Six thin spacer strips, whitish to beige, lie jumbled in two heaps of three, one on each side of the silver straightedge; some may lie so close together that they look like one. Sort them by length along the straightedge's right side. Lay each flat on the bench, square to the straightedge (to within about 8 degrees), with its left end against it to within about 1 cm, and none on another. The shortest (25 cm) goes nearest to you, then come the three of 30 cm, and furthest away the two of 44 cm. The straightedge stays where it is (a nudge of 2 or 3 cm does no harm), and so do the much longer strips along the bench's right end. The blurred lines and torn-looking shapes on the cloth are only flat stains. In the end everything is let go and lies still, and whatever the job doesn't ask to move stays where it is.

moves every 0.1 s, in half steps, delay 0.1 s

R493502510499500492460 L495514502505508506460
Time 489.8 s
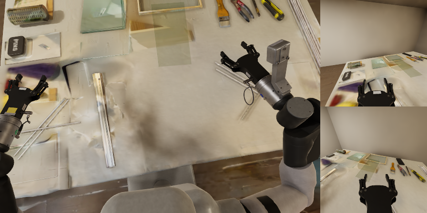C573 R559638339458523588590498543071e611674226 L400638316508525597600502491071e388670188

R489504518496502482460 L489526505509518511460
R484504527493502475463e546420534 L479548507509522516463
R481504531493502470483e554392537 L475552509511524519482
R486506533492502467493 L475556509509526520492
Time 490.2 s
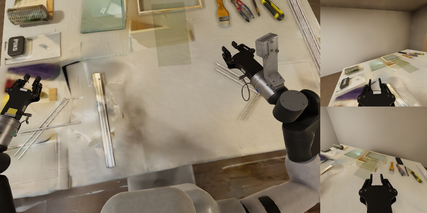C573 R555639343464533587589486543023e617662232 L398643318522516596596516476022e388667182

R485506531492502467500 L474556511508526523500
R491500533492502468500e522384543 L475552513509524525500
R492496532492502468500e492448565 L475548513509524525500
R500490533494502468500 L475542513507524525500
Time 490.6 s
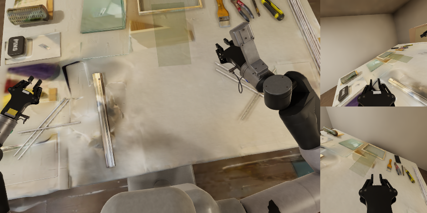C573 R553644349474548584585470544022e621644242 L394652320537513592585535460021e385662182

R486486533493500470500 L475536513506524528500
R484490527491496475500 L476530515504524529500
R503490525491498471500 L476528515502522530500
R522492519490498472500 L475522513501522532500
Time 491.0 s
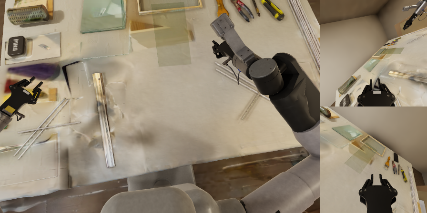C573 R551645353481558579578459548022e618638252 L391657322549518585570550449021e381656187

R527496512487494471500e497396503 L475516513501522532500
R546494504486492469500e500408489 L474510511500520533500
R553494496485490472500e500424485 L475504509500518533500
R557492485487492475500 L476496506499518531500
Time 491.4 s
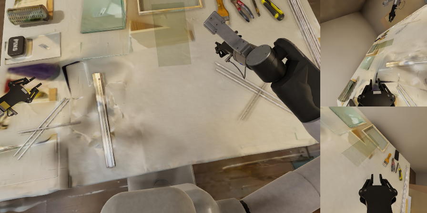C573 R557649353490571570564451559022e618621252 L387662323557533575544565438021e377650198

R553494481488492479500 L478494505499520531500
R548500476488490479500 L477490504497520532500
R548502474487490477500 L478488499496518530500e496476546
R542502472487492475500 L478488495494518531500e492460536
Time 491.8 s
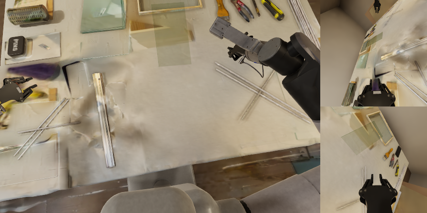C573 R565649349496578563552448567022e618615249 L383663323558547567521570432021e377649207

R539500474489492474500 L473494488491518533500
R533500476489492474500 L471492485492518532500
R531500477488494473500 L466494478491516535500
R528500479490494472500 L464496473490518535500
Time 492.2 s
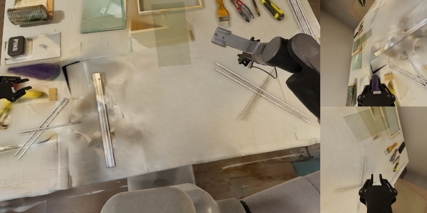C573 R574651343510584554536447576022e617608247 L379663320553565554494567426021e376636212

R525498482490496472500 L464496468490520537500
R520500482490496472500 L459498462489520538500e503414501
R516498486491496475500 L460496461490518535500e505426498
R511500491494498481500 L465494465493514529500e505444496
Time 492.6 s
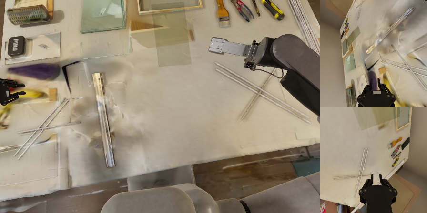C573 R578652339524584548524447581022e614601247 L374664314545578543470558424021e375623213

R508500494495498485500 L474494477496508521500
R506500493495498489500 L484498485498506514500
R504500494496498491500 L492500486498508510500
R505500496498500490500 L492502486498506510500
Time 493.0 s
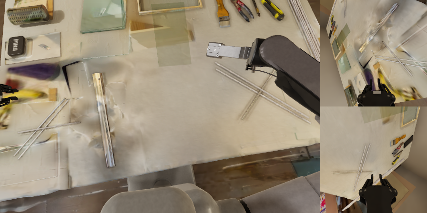C573 R580652338530584546520448583022e612597248 L370664310538584540461553425021e376617212

R505500496496500491500 L491502489498504510500
R505500496497500493500 L492502488497506508500
R506498499499498492500 L492504488497506508500e504484498
R504498498 L493500494498502505500
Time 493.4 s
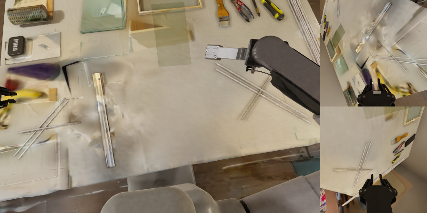C573 R580652337535583544516448584022e610595248 L368664308534586537455550426021e376616212

hold
hold
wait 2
L511512491495492502500
L521524484490484507500
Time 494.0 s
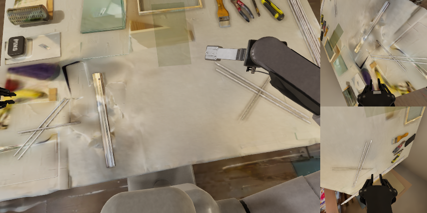C573 R581652337536582544515448584022e610594248 L368665307532588536454548425021e376615211

L536534477486478508500
L543538474484474507500
L547540472483472506500
L544540471481472506500
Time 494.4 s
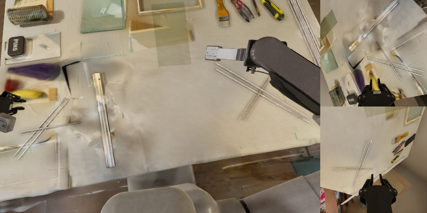C573 R581652337536582544515448584022e610594248 L374672303521593531467536413021e375618204

L544542471480474505500
L543542470480474505500
L541542470480472505500
L541540470478474505500
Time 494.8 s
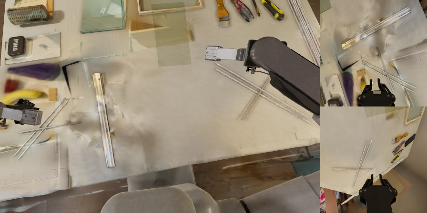C573 R581652337536582544515448584022e610594248 L382681297513597521487523403021e375618202

L527524481486486502500
L524522485489488500500
L523526483489482500500
L527528481487484499500
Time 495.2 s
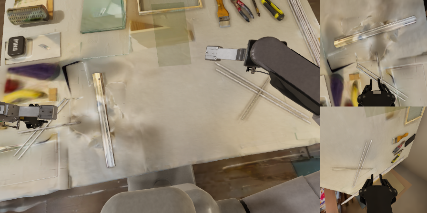C573 R581652337536582544515448584022e610594248 L387686293509599512500512401021e376615204

L517516490491492500500
L512514492494492501500
L514514492494490501500
L515516489493492499500
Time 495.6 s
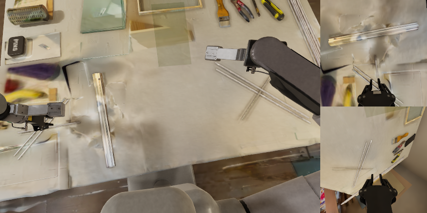C573 R581652337536582544515448584022e610594248 L391689291508599507508506401021e376614205

L512512492496494500500e498508505
L510512493496494500500e497510503
L512512492495494498500
L512512492495492498500
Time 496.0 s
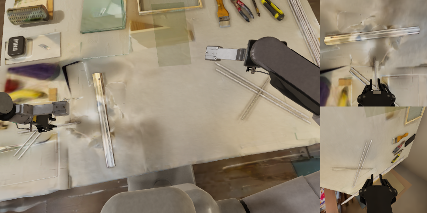C573 R581652337536582544515448584022e610594248 L393692289509600503514502401021e376615207

L508508494496494500500
L505504498
hold
hold
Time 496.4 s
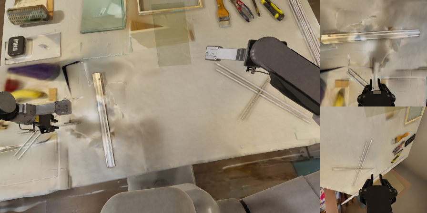C573 R581652337536582544515448584022e610594248 L394693288509600501517500401021e376614207

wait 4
L496504502
L494510501
L494512501
L496514500e495522498
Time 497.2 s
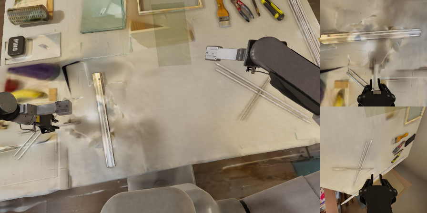C573 R581652337536582544515448584022e610594248 L394694288509600501517500401021e376615207

L497516499e495526498
L501518497
L498516496
L497514499
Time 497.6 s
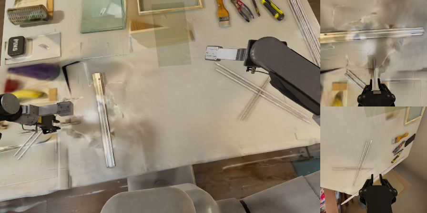C573 R581652337536582544515448584022e610594248 L394697288509600501517500401021e375618208

L497512499
L497512497
L497510499
L497510499
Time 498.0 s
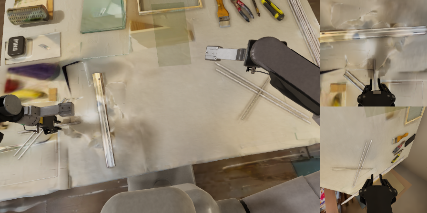C573 R581652337536582544515448584022e610594248 L394699288509600501517500401021e375618208

L497510499e497514499
L499508498e498514496
L500500500
L500500500
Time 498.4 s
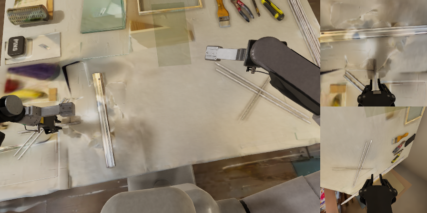C573 R581652337536582544515448584022e610594248 L394700289509600502517500401020e375620208

hold
hold
L497502499
L497504499
L499506498500500500479
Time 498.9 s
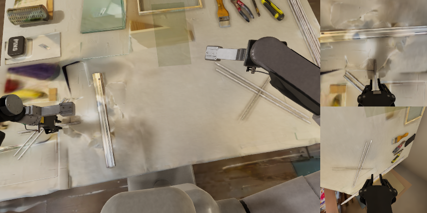C573 R581652337536582544515448584022e610594248 L394700289509600502517500401020e375620208

L499510498500500500480
L499508498500500500490
L499506498
L499494498
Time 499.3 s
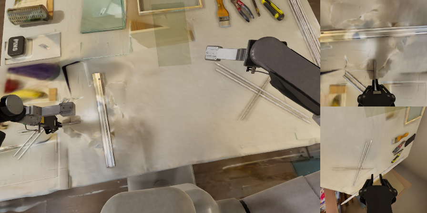C573 R581652337536582544515448584022e610594248 L394700289509600502517500401005e375620208

L499484498501500497500
L500458500502500495496
L499438503502500495496
L494454505
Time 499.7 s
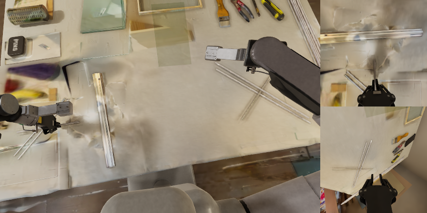C573 R581652337536582544515448584022e610594248 L395694288513599501517499401005e375618207

L491480504
hold
hold
hold
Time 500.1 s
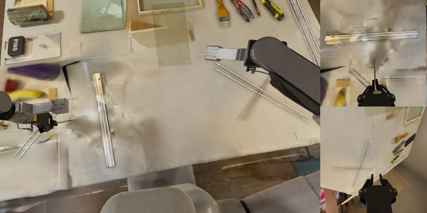C573 R581652337536582544515448584022e610595248 L394692289512599502517500401005e376614207

R504508500497502503500 L520498500
R506518499495502509500 L539496498
R508526499493504514500 L557494501
R511528500493504514500 L564494502e498512510
R512528501493504514500 L568496500e499512513
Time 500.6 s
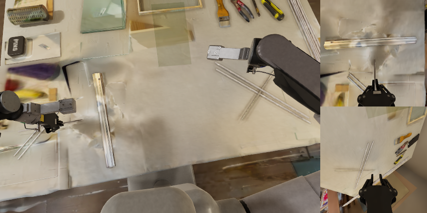C573 R582655337531586541519452586022e611597248 L402691289511599502518500402005e376613208

R511530500492504517500 L572502498
R513530501492504517500 L572502498
R513530501494504516500 L570500499
R512530501494506516500 L569500497
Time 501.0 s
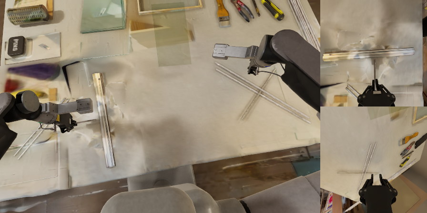C573 R584662336522591535526460588022e615603248 L417691288512599502518500402005e377613213

R511530500495506518500 L567500498500500500496
R513528501495506518500e515536495 L568500500
R513528499495506518500 L568500500
R513530499495506518500 L569500497
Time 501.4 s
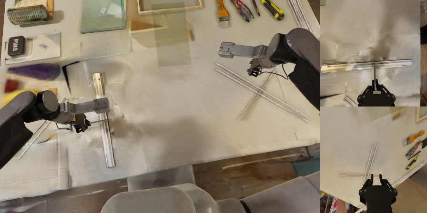C573 R586667336512594531533467588022e617608247 L431691288512599502519500402005e379610220

R513532499495506518500 L569500497
R513530501494506516500 L570500499
R513530499496506515500 L570502499501500502495
R513528501497508517500 L569502497
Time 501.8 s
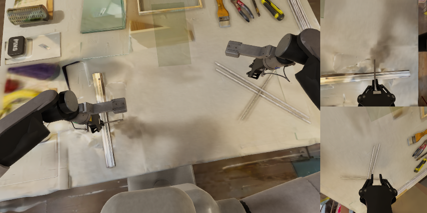C573 R588672336503596527539474588022e619612245 L443691288512599502519500402005e382608227

R513528499497508517500 L569500497
R513528501497508517500 L569500497
R511528500497508517500 L569500497
R513528501497508517500 L569502497e535488548
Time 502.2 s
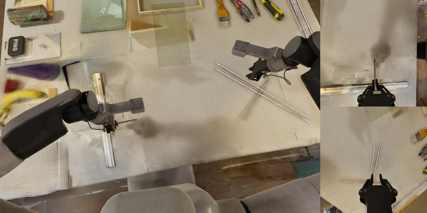C573 R590678336492597525546482587022e621617244 L458691288511599502520500402005e388607238

R513528501497508517500 L570502499e539484548
R515528500498508516500e508530490 L564500502
R513528499498508516500e508530488 L569498502502500499495
R514532496497510517500 L570500499
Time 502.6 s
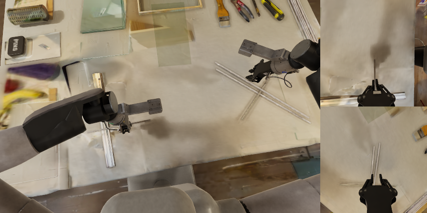C573 R591683336481595524552489585022e622621242 L472691287511599503520500402005e396606247

R514530498498510516500 L570500499e553482544
R511518500500506509500 L540500502e541468523
R509516500500506509500 L531502506
R507516501500506511500 L537504503
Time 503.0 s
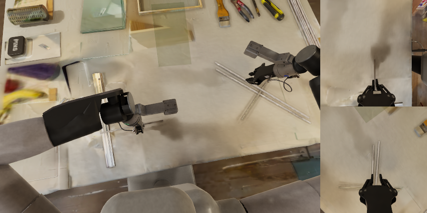C573 R592687335475594524556493583022e623624240 L481691287512599502519500402005e403605253

R513518499500506509500 L544504500500500500495e541484523
R508510499498504505500 L525502502e533468509
R506510499498504505500 L514502507
R504510500501504506500 L515504504
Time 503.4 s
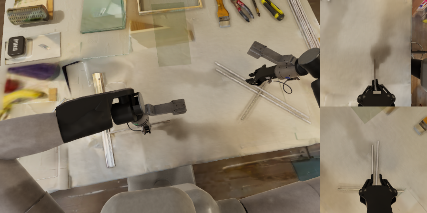C573 R593689336470592525558497581022e623625240 L488692287512599503520500402005e409602257

R506510499500504504500 L520506500
R506510499 L518506501e534464502
R504508500500502504500 L516504502e538454496
R504508500 L506502508
